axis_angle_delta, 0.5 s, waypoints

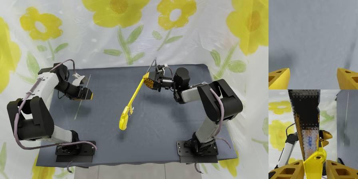R 310 -51 182, 20 98 -1, -6 1 -100, 25. L 240 264 115, 3 -49 -87, -21 -85 48, 59. Camera -146 -14 872, 50 2 -87, 0 -100 -2

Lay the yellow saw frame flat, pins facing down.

right position: 0.0 0.0 0.0; gripper: 0.0
left position: 1.2 -12.6 5.2; rotation: -0.99 0.16 0.00 38.3; gripper: 6.0
